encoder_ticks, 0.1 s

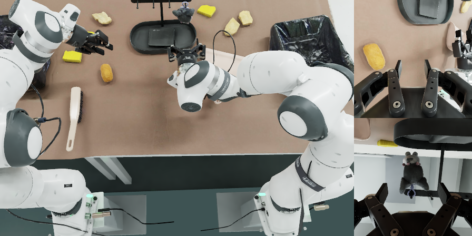R joints 11 17 31 -126 -126 125 -41, 594 -47 122, 97 1 -26, -2 100 -5, 87. L joints -1 -7 -5 -130 -47 122 21, 523 259 171, 10 -61 -79, 2 -79 62, 47. Camera -143 7 1163, 36 -1 -93, -2 -100 1
2168,2244,2398,613,610,3470,1584,87,2034,1970,1991,574,1513,3437,2287,47

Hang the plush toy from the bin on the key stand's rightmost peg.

done
